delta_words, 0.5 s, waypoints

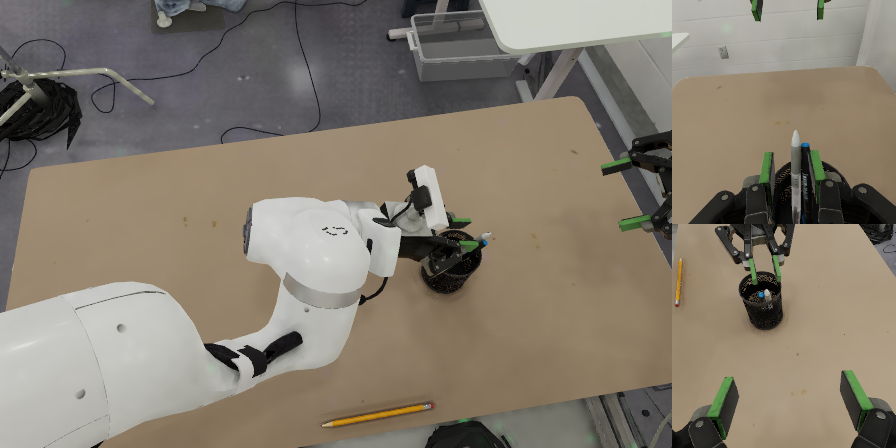R 395 550 306, -79 61 2, 2 -1 100, 82. L 201 619 279, 91 38 15, 17 -1 -99, 30. Camera 752, 0 90 43, 100 0 0

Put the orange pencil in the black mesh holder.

R right 0 L left 46 up 24 near 84 tipnear 3 cw 1 tipleft 19 open 4
